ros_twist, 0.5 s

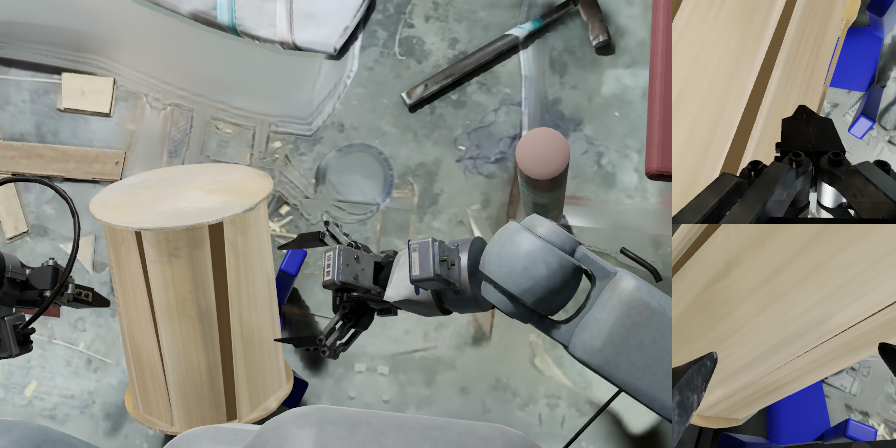R 227 109 340, -11 85 -51, 99 8 -8, 101. L 197 295 351, -4 -59 -80, -14 80 -58, 0. Camera 106 31 1441, 18 2 -98, 10 -99 0

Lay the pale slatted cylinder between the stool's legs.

right_twist: {linear: {x: -0.032, y: -0.010, z: -0.057}, angular: {x: -0.04, y: 0.26, z: 0.03}}
right_gripper: {position: 0.100}
left_twist: {linear: {x: -0.030, y: -0.010, z: -0.058}, angular: {x: -0.02, y: 0.22, z: 0.02}}
left_gripper: {position: 0.000}
